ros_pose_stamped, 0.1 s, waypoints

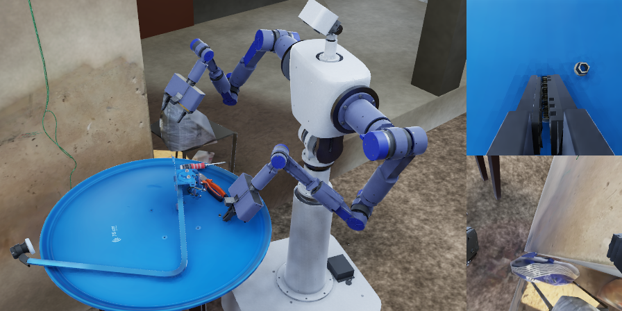R 457 -424 176, 58 2 -82, 49 -81 33, 82. L 410 123 52, 58 -15 -80, -11 -99 11, 3. Camera 875 1474 1288, -28 -78 -56, -94 34 0
right_pose: {position: {x: 0.4569, y: -0.4243, z: 0.1764}, orientation: {x: 0.905, y: 0.299, z: 0.290, w: 0.086}}
right_gripper: {position: 0.0820}
left_pose: {position: {x: 0.4103, y: 0.1233, z: 0.0521}, orientation: {x: 0.948, y: -0.034, z: 0.310, w: 0.070}}
left_gripper: {position: 0.0034}

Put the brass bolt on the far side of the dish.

right_pose: {position: {x: 0.4569, y: -0.4243, z: 0.1763}, orientation: {x: 0.905, y: 0.299, z: 0.290, w: 0.086}}
left_pose: {position: {x: 0.4253, y: 0.1676, z: 0.1078}, orientation: {x: 0.944, y: -0.087, z: 0.308, w: 0.078}}
left_gripper: {position: 0.0000}
